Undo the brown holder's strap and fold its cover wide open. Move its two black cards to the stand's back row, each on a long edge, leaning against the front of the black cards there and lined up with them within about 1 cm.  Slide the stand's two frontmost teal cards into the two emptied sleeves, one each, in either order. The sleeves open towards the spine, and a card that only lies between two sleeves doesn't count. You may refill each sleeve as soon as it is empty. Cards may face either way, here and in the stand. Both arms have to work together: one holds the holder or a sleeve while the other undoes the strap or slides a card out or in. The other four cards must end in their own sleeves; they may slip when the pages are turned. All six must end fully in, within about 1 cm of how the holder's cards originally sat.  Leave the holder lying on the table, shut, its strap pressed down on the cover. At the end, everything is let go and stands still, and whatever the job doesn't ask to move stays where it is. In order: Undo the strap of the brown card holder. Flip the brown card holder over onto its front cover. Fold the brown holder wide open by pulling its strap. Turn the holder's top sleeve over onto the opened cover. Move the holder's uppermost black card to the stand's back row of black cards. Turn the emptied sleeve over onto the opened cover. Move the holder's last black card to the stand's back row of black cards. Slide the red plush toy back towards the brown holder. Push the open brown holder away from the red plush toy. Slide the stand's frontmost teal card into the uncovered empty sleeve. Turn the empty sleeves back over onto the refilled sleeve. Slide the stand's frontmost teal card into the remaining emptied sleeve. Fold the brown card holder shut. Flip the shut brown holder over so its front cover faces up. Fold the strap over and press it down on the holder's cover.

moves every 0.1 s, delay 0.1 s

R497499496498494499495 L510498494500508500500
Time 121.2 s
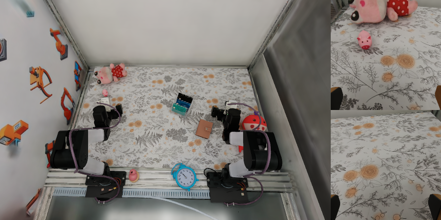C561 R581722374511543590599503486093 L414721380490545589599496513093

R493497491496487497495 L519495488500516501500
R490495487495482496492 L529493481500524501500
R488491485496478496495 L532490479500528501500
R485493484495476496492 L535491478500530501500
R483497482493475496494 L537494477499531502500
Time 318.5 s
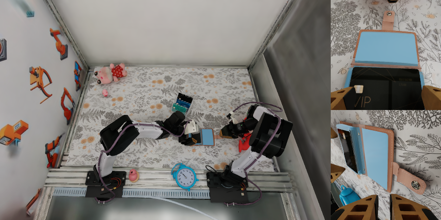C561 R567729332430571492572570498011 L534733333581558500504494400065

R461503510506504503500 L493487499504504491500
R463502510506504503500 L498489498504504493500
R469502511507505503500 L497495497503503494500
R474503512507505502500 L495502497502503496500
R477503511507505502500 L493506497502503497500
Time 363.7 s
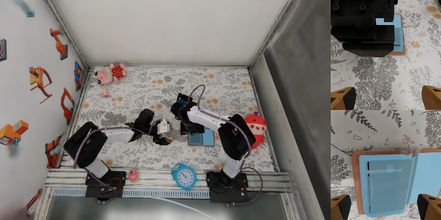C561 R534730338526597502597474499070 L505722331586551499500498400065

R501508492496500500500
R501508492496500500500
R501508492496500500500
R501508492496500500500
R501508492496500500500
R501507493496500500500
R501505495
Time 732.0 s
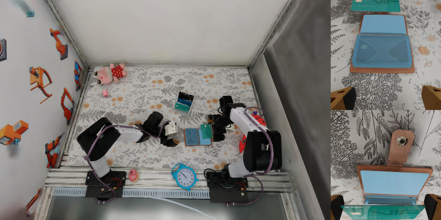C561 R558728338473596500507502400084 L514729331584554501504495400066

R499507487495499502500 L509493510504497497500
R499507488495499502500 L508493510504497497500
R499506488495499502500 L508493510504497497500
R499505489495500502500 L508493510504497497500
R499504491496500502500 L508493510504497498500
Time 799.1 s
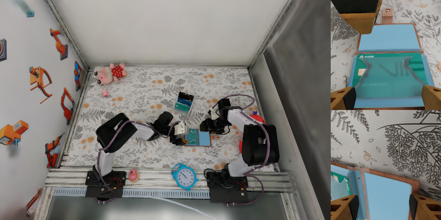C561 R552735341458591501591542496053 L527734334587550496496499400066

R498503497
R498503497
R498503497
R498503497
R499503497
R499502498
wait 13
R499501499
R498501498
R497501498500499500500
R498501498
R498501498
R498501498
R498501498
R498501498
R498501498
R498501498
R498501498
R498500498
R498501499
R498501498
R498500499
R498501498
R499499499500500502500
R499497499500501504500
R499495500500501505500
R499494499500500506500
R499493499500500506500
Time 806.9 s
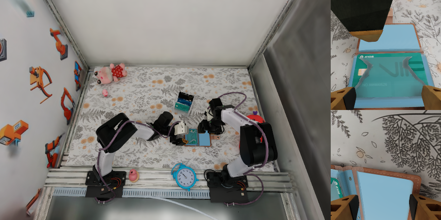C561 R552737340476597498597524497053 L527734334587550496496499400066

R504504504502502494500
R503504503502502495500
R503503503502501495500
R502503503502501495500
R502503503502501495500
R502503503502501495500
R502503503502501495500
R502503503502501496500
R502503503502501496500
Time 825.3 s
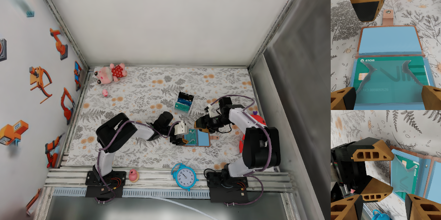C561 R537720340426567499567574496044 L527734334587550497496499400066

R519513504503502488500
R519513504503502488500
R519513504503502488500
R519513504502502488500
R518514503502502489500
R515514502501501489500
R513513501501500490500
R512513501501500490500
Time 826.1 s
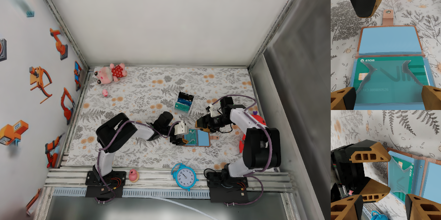C561 R539720340427568501568573496044 L527734334587550497496499400066

R512513501501500490500
R512513501501500491500
R512512501501500491500
R512512501501500491500
R512512501501500491500
R512512501501501491500
R512512501501501491500
R512512501500501491500
R512512501500501491500
R515514500500501485500
R519516499500501479500
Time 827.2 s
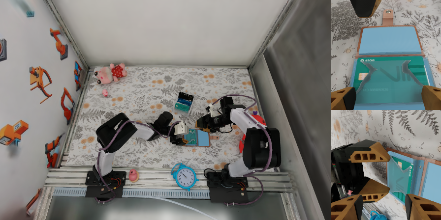C561 R539721340427569501569573496044 L527734334587550497496499400066

R522517499500501475500
R524516498500501472500
R524516497499501471500
R525515498499501470500
R525517499498502472500
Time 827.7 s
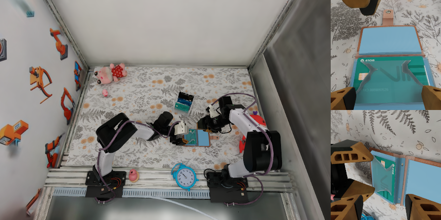C561 R543723340443582501582557498044 L527734334587550497496499400066

R525520500499502474500
R525521500499503477500
R524521500499503479500
R522521500499502480500
R519518500499502483500
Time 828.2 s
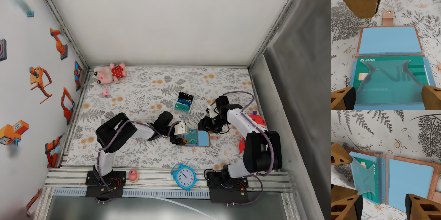C561 R547726340456590501590544497044 L527734334587550497496499400066

R518519499499502484500
R518521499499502484500
R519523499498502483500
R518523498498501483500
R517521499498501485500
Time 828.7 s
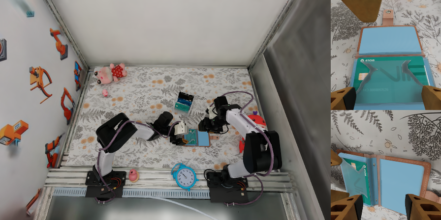C561 R548728339462593501593538497044 L527734334587550497496499400066

R516520498498502486500
R516519498497502488500
R515518497497502488500
R515518497497501488500
R515518497497501488500
R515517497497501489500
R514517497497501489500
R514517498497501489500
R514517498497501489500
R514517498498501489500
R514517498498501489500
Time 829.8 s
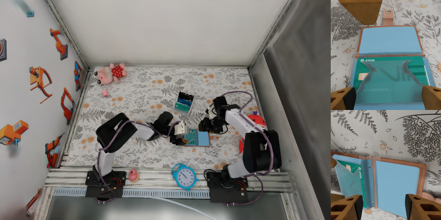C561 R549729340464593501593536497044 L527734334587550497496499400066

R514516498498501489500
R514516498498501489500
R514517497498501489500
R514516497498501489500
R500500500500500500500
R500500500
hold
R505502502501500497500
R507503503501500495500
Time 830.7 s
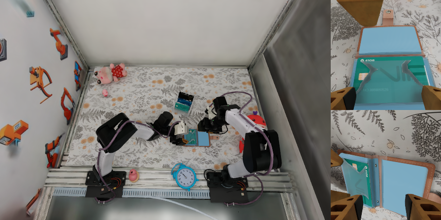C561 R547728339460592501592540497044 L527734334587550497496499400066

R506503502501500496500
R503502500501500497500
R502501500500500498500
R503502500
R506503501500500496500
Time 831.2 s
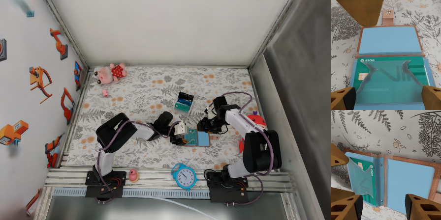C561 R545727339457590500590543497044 L527734334587550497496499400066

R507504501501500495500
R508504501501500494500
R508504501501500494500
R509504501501500494500
R509504501501500494500
R508504501501500494500
R508504501501500494500
R508505501501500494500
R509505501501500494500
R509505501501500494500
R509505501501500494500
R508505501501500494500
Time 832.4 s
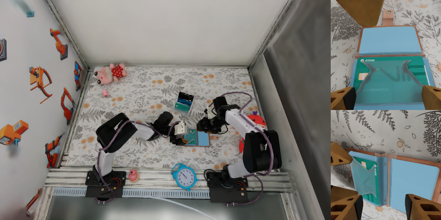C561 R545727339455589500589545497044 L527734334587550497496499400066

R513509501501500490500
R516512501500501488500
R519514502500501486500
R520515502500501485500
R520517501500502485500
R520518501499502485500
R520519501499502485500
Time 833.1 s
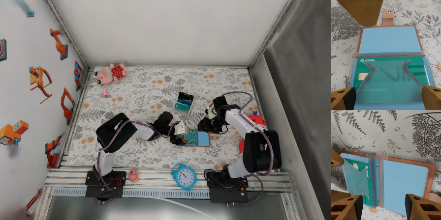C561 R547728339462592501592539497044 L527734334587550497496499400066

R519519499498502485500
R517518499498502487500
R515517498497501488500
R513516497497501490500
R512516497497501490500
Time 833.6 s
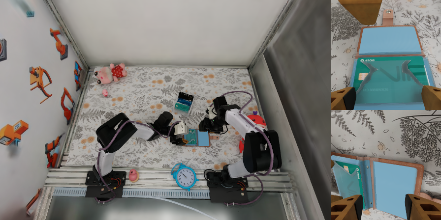C561 R549729340466594502594534497044 L527734334587550497496499400066

R511516497497501491500
R511516498497501491500
R511516497497501491500
R511515497497501491500
R511515497497501491500
R511515497497501491500
R511515497497501491500
R511515498497501491500
R510513498498501492500
R508509499499501493500
R507506499500501494500
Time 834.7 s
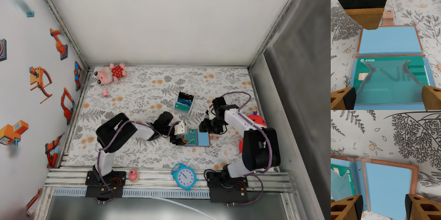C561 R551732339469595500595531497044 L527734334587550497496499400066

R506505500500501495500
R506505499500501496500
R506505499500501496500
R506505499499501496500
R506504500500501496500
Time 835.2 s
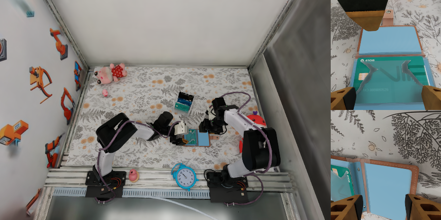C561 R550732339469595500595531497044 L527734334587550497496499400066

R506504500500501496500
R506504501500501495500
R506504500500501495500
R506504500500501496500
R506504500500501496500
R506504500500501496500
R506504500500501496500
R506504500500501496500
R506504500500501496500
R506504500500501496500
R506504500500501496500
R505503500499501496500
R504502500499501497500
R502502500
hold
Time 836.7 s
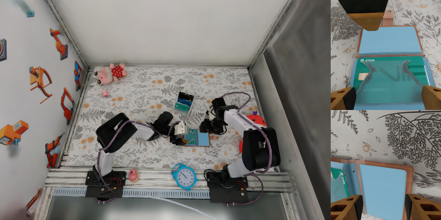C561 R552733339472596500596528496044 L527734334587550497496499400066

hold
hold
hold
hold
hold
hold
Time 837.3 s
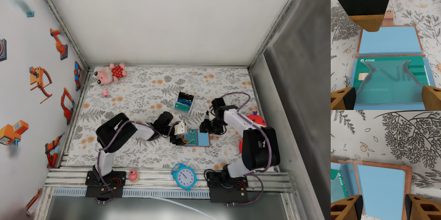C561 R552733339473596500596527495044 L527734334587550497496499400066

hold
R501501501 L500496499
R501503501 L499493499499499501500
R502504502 L494493499
R502505502 L488494499
R502506503 L483495499
R502506502 L480496499
R503505501 L484495500
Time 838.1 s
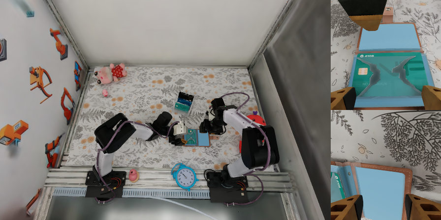C561 R552735340473596499596527495044 L524734334586551497497499400066

R503505500 L490498499
R503506500 L500490502502501496500
R503506499 L501493502502501495500
R503507499 L501495502502501495500
R503505499 L501496502502501495500
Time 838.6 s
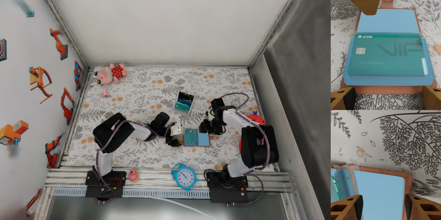C561 R552736340473596499596527495044 L521738333584554497499496400066

R502505500 L502497502502501496500
R502504500 L502499502502501496500
R502504499 L502501502502501496500
R503504499 L502503502501501497500
R503504499 L501503501501501497500
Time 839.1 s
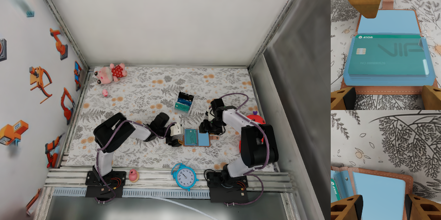C561 R552736340473596499596527496044 L521738333585553497498498400066

R503503499 L501503501
R502503499 L500503500
R503503499 L500503500
R503503498 L500503500
R503503498 L500503500
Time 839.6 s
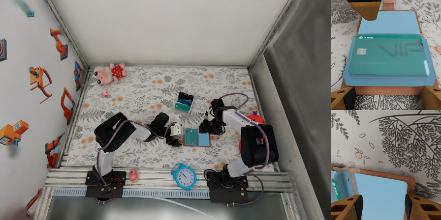C561 R552737340473596499596527495044 L522738333586552497498498400066

R503503498 L500503500
R502502499 L500503500
R502502499 L499503500
R502502499 L499503500
R502502500 L500503500
R502502499 L500503500
R502501499 L499503500
R502501499 L499503500
L499503500
L499503500
L500503500
L500503500
L499503500
L499503500
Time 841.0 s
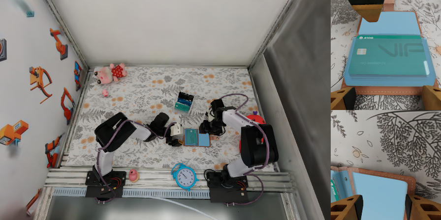C561 R552737339473596499596527496044 L522738333586551497497498400066

L499503500
R501501500 L500502500
R502501500
R503501500 L500501500
R503501500 L501501500
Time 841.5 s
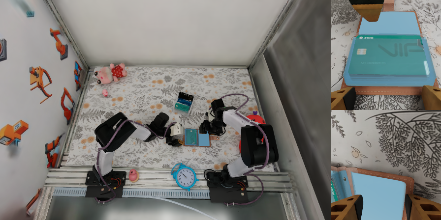C561 R553737340473596500596527496044 L522738333586551497497498400066

R502500500
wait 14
R499500499
R497500499
R495500499
R494500499
R493499500
R494498500
R493496500
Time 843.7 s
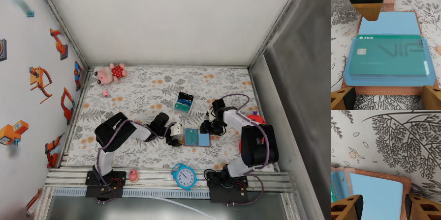C561 R553737340473596500596527496044 L522738333586551497497498400066

R493494500
R492491500
R492489500
R490485500
R489482500
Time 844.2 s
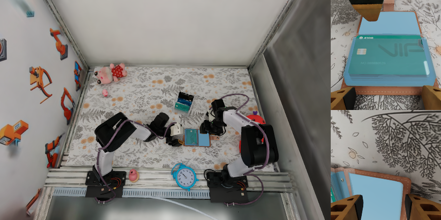C561 R553737339474597499596526495044 L522738333586551497497498400066

R487478502
R486475504
R487478504503500502500
R490482504503500502500
R492485503
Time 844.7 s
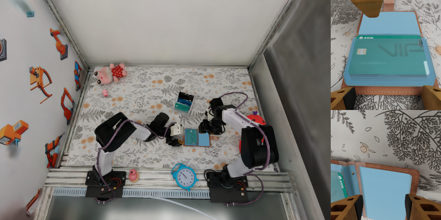C561 R551734339474597498597526495044 L522738333586551497497498400066

R492486503
R492486504503500502500
R492486505503500502500
R492486505503500502500
R492486505503500502500
R491486505503500502500
R491486505503500502500
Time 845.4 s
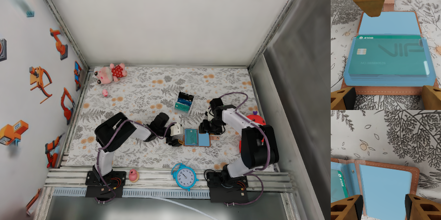C561 R551734339474597497597526495044 L522738333586551497497498400066

R493488505503500501500
R494491503
R494491502
R494491503
R495491503
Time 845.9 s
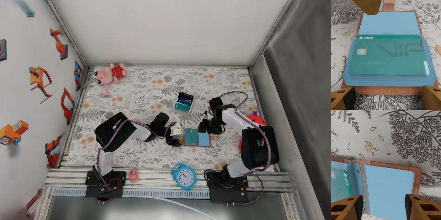C561 R550733339474597498597526495043 L522738333586551497497498400066

R495491503
R495491503
R495491504
R495491504
R495493503
R496495502
R496495502
R496495502
R496495502
R497495502
R497495502
R497495502
R497495502
R497495502
R497495502
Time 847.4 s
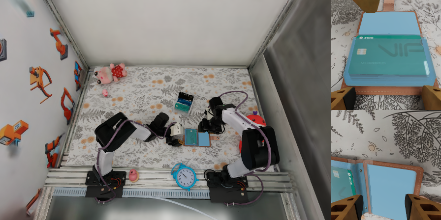C561 R550732339474597499596526496043 L522738333586551497497498400066

R497497502
R498498501
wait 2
R502503500500500499500
R505506500500500497500
R508509500500500495500
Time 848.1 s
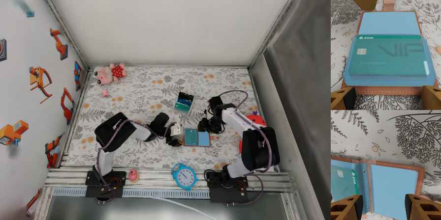C561 R549731340474597500597526496043 L522738333586551497497498400066

R509512500500500494500
R511514499500500493500
R511516499499500493500
R509516498499500494500
R506517497498500495500
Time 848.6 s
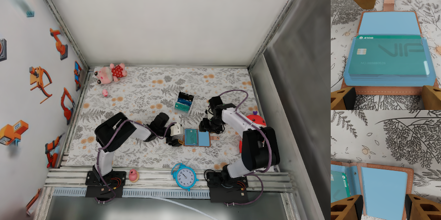C561 R552731341481598501598519496043 L522738333586551497497498400066

R504519497498500496500
R503520496498500496500
R503522496497500496500
R503521496497500497500
R503519496497500498500
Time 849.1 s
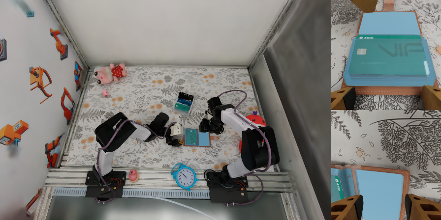C561 R553733340484599501599516496043 L522738333586551497497498400066

R503518496497500498500
R503518496
R503517495497500498500
R503517495497500499500
R503516495
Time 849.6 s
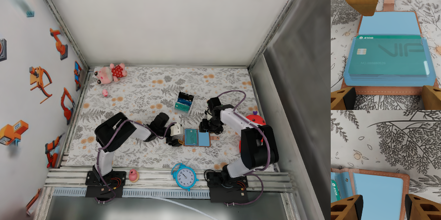C561 R553734341484599502599516496043 L522738333586551497497498400066

R503515495
R503515495497500499500
R503515495497500499500
R503515495497500499500
R503515495497500499500
R502512496
R502507499
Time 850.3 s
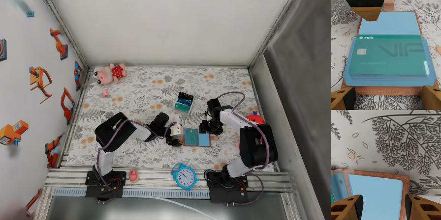C561 R553738339484599499599515496043 L522738333586551497497498400066

R501502501
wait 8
R499501499
R498501499
R497501498500499499500
R497501498500498499500
R496501498
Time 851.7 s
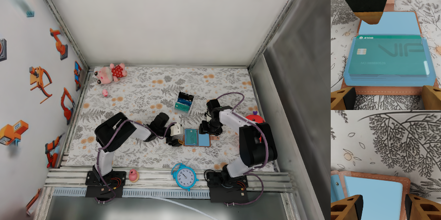C561 R553738340485599499599515497043 L522738333586551497497498400066

R494500498
R494500498
R495500498
R495500498
R495500498
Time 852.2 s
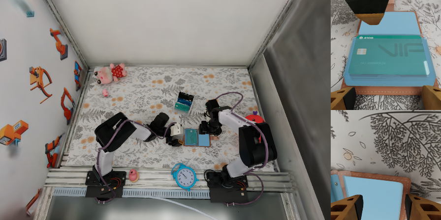C561 R553738340487599500599513498043 L522738333586551497497498400066

R495500498
R495500498
R495500498
R495500498
R496500498
R496500498
R497500499
R497500499
